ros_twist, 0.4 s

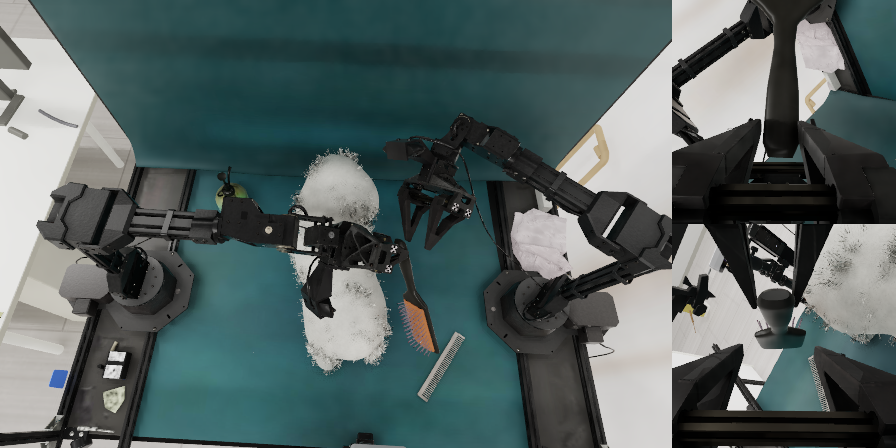R 33 -133 358, -84 32 -44, 54 45 -71, 50. L 2 -94 364, 10 -85 -52, 51 50 -70, 22. Camera -256 8 1010, 43 1 -90, 5 -100 2

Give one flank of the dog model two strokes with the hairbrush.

right_twist: {linear: {x: 0.001, y: 0.003, z: -0.001}, angular: {x: 0.00, y: 0.00, z: 0.01}}
right_gripper: {position: 0.049}
left_twist: {linear: {x: -0.001, y: 0.000, z: 0.000}, angular: {x: -0.01, y: 0.01, z: 0.00}}
left_gripper: {position: 0.000}
